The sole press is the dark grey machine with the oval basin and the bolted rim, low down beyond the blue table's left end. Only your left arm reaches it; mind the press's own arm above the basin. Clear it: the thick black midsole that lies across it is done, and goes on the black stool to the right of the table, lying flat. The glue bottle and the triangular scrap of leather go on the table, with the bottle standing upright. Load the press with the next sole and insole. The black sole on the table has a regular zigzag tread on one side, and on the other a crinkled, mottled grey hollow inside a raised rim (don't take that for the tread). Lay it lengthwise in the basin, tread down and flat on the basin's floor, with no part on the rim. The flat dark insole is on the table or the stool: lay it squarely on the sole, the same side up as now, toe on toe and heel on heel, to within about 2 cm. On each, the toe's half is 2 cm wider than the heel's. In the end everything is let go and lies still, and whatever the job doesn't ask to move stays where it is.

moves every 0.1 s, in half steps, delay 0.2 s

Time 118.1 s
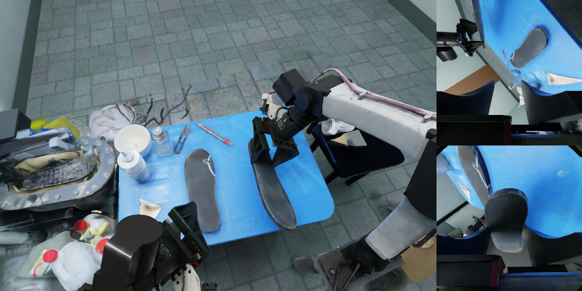C562 R531651314449584483584553510073 L488629275550570552444571458060

R421468478503482519490
R423466478501482518490 L500504502
R419464477501482518490 L500504500
R405464475503478519490
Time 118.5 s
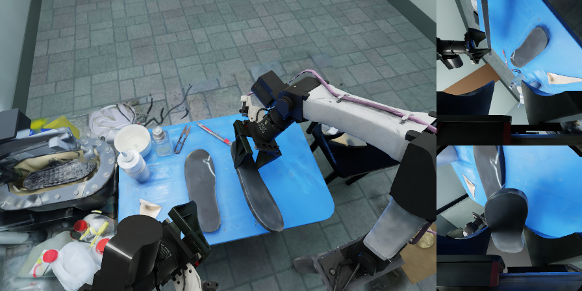C562 R520650312447582480580556519073 L488628275549570552444571458060

R423466474501482516490
R423464476501482518490
R419462477501482518490
R411460474503478519490
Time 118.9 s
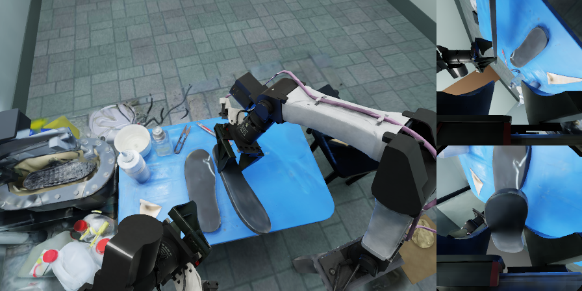C562 R508649309445580475575560529073 L488628276549570552444571457060

R426462470501480516490
R438462471499482514490
R448464474498486514490
R449464477499486514490
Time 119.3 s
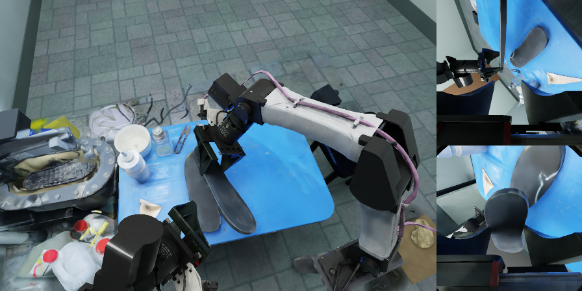C562 R496647306444578471568563537073 L488628276549570552444571457060

R456466476498486512490
R463466477498488512490
R469468480500488512490
R473468481500490510490
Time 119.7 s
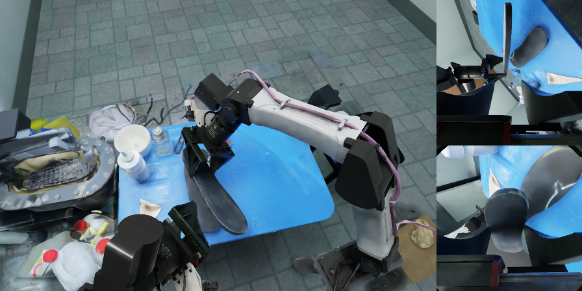C562 R490646305443576469565565540073 L488628276549570552444571457060

R473468479500488510490
R473468479498488510490
R475470479498488510490
R479470482498490510490
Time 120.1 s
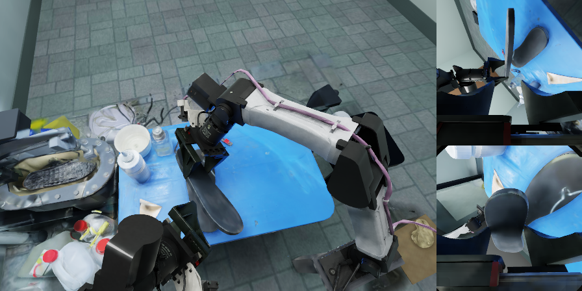C562 R486646304443576468563565542073 L488628276549570552444571457060

R485472483498492510490
R489470484500494510490
R491472484498494510490
R493472484498494510490
